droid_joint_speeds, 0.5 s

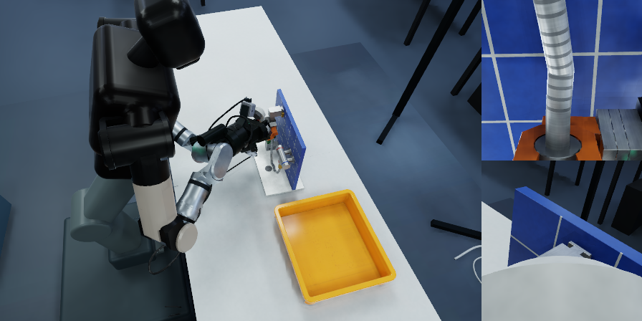R joints -17 -27 37 -131 12 36 -74, 356 6 272, 79 56 -25, 61 -77 21, 20. L joints -19 2 -41 -72 50 -57 -39, 380 12 202, 97 -7 25, 6 100 6, 27. Camera 92 -727 1114, 15 57 -81, 97 -26 0

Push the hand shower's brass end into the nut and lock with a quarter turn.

[0.01, 0.01, 0.00, 0.01, 0.00, -0.01, -0.01, 0.37, 0.00, 0.00, 0.00, 0.00, 0.00, 0.00, 0.00, 1.00]
